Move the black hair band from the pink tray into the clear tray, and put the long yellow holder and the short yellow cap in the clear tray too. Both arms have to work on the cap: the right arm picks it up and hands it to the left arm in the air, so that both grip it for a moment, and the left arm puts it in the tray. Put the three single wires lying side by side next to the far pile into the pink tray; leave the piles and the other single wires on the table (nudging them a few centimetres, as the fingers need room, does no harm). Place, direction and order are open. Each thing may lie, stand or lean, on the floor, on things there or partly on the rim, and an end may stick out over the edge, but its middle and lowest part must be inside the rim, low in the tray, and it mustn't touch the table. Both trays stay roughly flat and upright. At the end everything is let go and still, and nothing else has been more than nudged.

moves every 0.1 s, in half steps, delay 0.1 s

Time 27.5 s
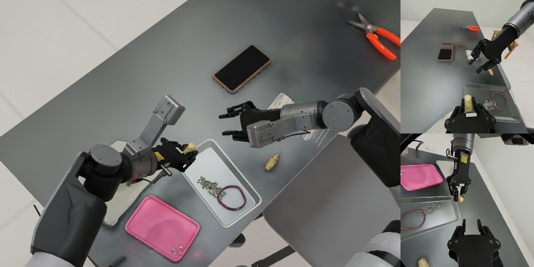C564 R515713358420557517478444580031e625704298 L496725346556569546568493427020e437663238

R547518511494484468500e527420556 L533544482503506512490
R544524498494484468500e529414548 L531544488500504508490
R545534484496482466500 L527548489496504506490
R541538474494482466500 L514536497
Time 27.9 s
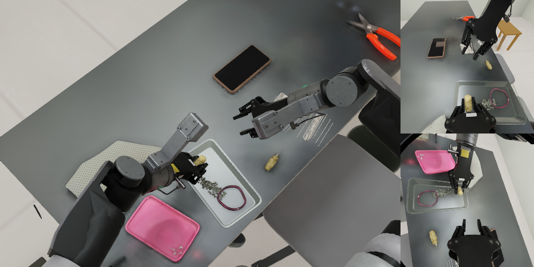C564 R525717358435576504454457578031e630688308 L503735342552573544565500424020e438667239

R541536476494482466500e510430533 L504524498
R541536476494482466500e508424534 L500512502500498500514
R544538472492482466500 L500504502500498500514
R542538470492484466500 L498482500500500500513
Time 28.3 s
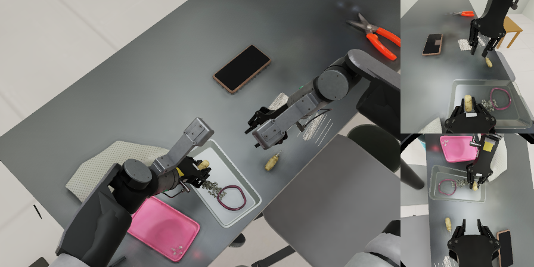C564 R533723353452588495438471573031e631677314 L503738342551574544565500424025e439668240

R540536472494484466500 L496464498
R533530478494486472500e490436530 L486448497
R529524482495488478500 L478450495
R525522485495490484500 L476458495
